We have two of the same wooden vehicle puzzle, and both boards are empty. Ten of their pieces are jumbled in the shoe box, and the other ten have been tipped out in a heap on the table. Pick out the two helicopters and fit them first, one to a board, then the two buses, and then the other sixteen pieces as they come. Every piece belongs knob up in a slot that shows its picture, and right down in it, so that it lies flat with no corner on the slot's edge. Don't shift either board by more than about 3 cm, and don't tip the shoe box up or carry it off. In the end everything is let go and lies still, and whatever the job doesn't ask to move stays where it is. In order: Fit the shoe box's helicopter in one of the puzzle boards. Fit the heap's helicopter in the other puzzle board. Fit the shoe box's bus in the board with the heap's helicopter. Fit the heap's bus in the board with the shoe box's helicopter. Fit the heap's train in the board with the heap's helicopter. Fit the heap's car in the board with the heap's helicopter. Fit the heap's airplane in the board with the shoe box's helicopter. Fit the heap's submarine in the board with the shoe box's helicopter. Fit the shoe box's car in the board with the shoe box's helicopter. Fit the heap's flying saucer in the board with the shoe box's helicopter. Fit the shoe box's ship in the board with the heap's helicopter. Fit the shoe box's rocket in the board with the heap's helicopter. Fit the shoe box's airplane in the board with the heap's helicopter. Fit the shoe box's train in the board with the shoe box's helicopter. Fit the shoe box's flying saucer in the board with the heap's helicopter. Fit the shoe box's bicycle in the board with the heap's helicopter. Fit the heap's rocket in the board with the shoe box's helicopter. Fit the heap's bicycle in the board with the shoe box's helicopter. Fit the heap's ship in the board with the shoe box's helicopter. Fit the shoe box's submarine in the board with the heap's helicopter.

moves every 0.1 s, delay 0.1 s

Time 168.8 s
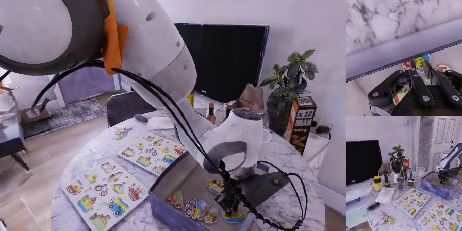C529 R536646349498600498415497447023e460500314

R512510503501500497500
R510509503
R507508502
R504505501
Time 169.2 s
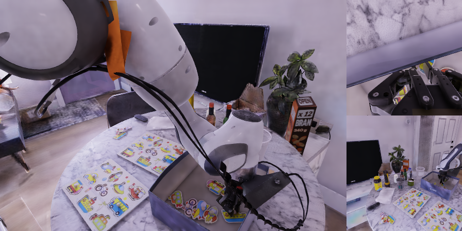C529 R538647349500600499415499447023e461502314

R502500501
R501499500500500500477
R499499500500500500477
R499499500500500500480
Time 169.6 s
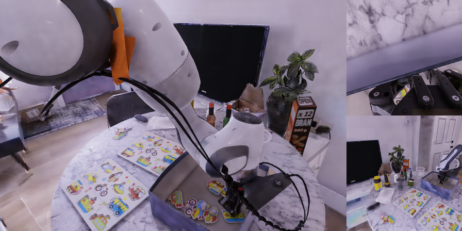C529 R540648349501600499415500447016e462503315

R498499499500500500488
R498483499500500500488
R498466500500500500488
R492434500
R484405500
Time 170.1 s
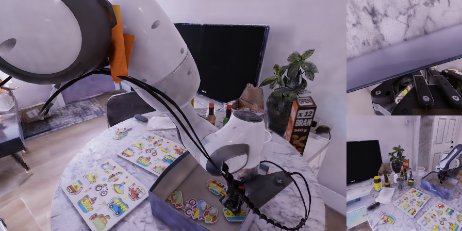C529 R541646350502600500415501447012e460501314

R461392499499503502490
R441390498499505503490
R419414502499509503490
R405440507499511503490
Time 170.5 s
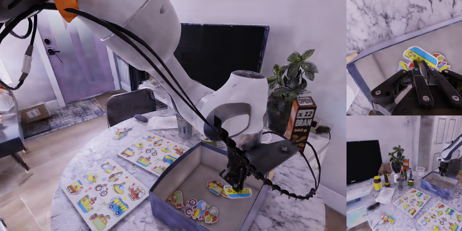C529 R538619351503600500414503448012e449485311

R397469513499513503490
R394488518500514503490
R398499521500515502490
R403504522501515501490
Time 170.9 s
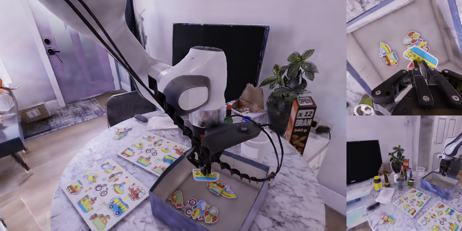C529 R513609357501600498409500458012e433472309

R406505522501516500490
R409504522501516499490
R410504523501516499490
R412503524501516499490
